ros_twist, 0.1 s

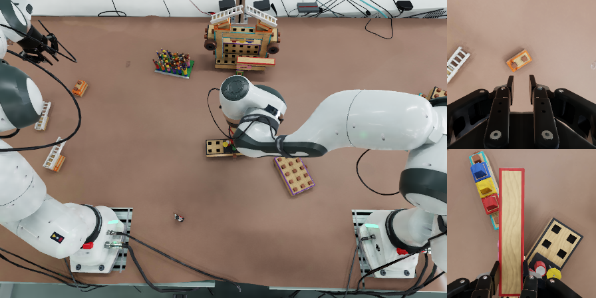R 357 14 120, 15 -8 -99, -80 -60 -8, 31. L 583 708 210, 8 1 -100, 64 -77 5, 23. Camera -49 58 1044, 33 1 -95, 1 -100 -1

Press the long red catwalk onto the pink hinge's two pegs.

right_twist: {linear: {x: 0.010, y: -0.002, z: 0.000}, angular: {x: 0.00, y: 0.00, z: 0.00}}
right_gripper: {position: 0.000}
left_twist: {linear: {x: 0.000, y: 0.000, z: 0.000}, angular: {x: 0.00, y: 0.00, z: 0.00}}
left_gripper: {position: 0.023}
